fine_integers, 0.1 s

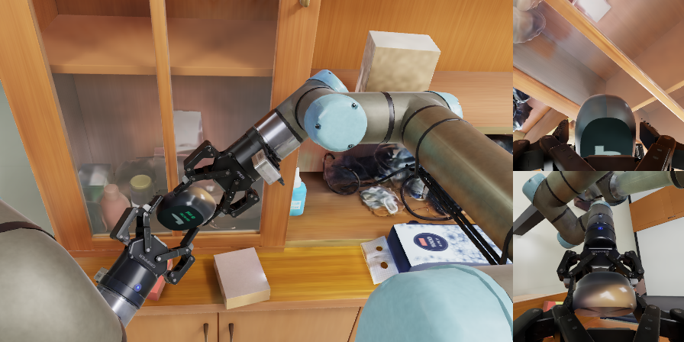R 541 43 318, -23 76 -60, 11 64 76, 70. L 549 67 295, 80 -51 30, 11 63 77, 88. Camera 4 1 816, 78 -10 -62, -8 -100 6
54073,4312,31836,-32,-26006,-12390,7027,54914,6705,29475,8639,9280,3172,8759

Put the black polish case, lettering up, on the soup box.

54094,4304,31815,-33,-26002,-12367,3023,55231,6530,29607,8637,9279,3175,4760
